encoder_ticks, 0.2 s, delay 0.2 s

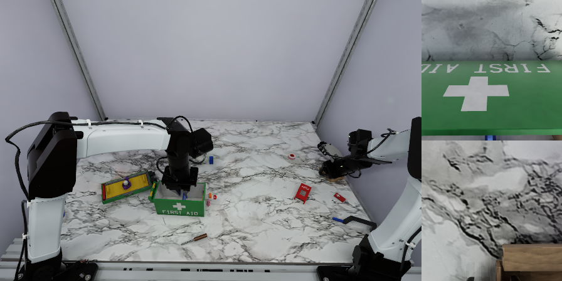R joints -16 103 53 -15 -16 -30, 379 -463 16, 47 16 -87, 30 -95 -1, 23. L joints -54 116 95 -68 0 -51, 225 85 82, 1 0 -100, -5 -100 0, 17. Camera -175 -1 643, 76 0 -65, 1 -100 1
1868,3221,2649,1872,1864,1707,23,1433,3372,3124,1271,2053,1465,17

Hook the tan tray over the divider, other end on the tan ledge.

1867,3222,2657,1872,1866,1706,22,1433,3372,3124,1271,2053,1465,17
